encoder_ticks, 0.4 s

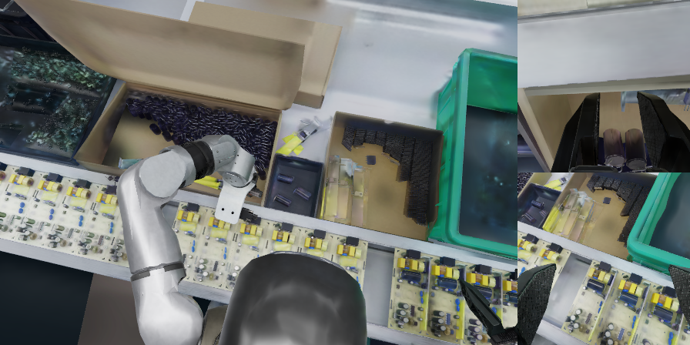R joints 37 -63 -97 -34 64 84 58, 161 -275 249, 72 34 -61, 38 -92 -6, 82. L joints -102 48 -118 16 25 -43 -34, 284 129 23, 6 -1 -100, 10 99 0, 26. Camera 50 34 766, 36 9 -93, 22 -98 -1
2471,1328,941,1662,2781,2999,2713,82,884,2592,708,2231,2332,1562,1657,26

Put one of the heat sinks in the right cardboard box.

2471,1328,941,1662,2781,2999,2713,82,895,2586,707,2243,2345,1561,1670,0
